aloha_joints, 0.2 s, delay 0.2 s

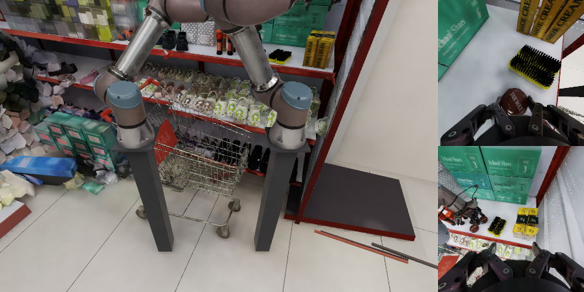R joints 35 -123 110 -99 -69 -220, 378 -461 286, 49 -8 -87, -17 -99 0, 87. L joints 42 -42 51 -115 -104 -139, 634 -275 31, 0 -34 -94, -100 1 0, 65. Camera -799 -27 492, 77 0 -64, 0 -100 1
[0.736, -0.735, 0.897, -2.001, -1.813, -2.420, 0.75, 0.611, -2.155, 1.921, -1.729, -1.205, -3.842, 0.99]

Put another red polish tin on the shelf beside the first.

[0.737, -0.727, 0.908, -2.016, -1.811, -2.420, 0.55, 0.611, -2.155, 1.921, -1.729, -1.205, -3.842, 1.00]
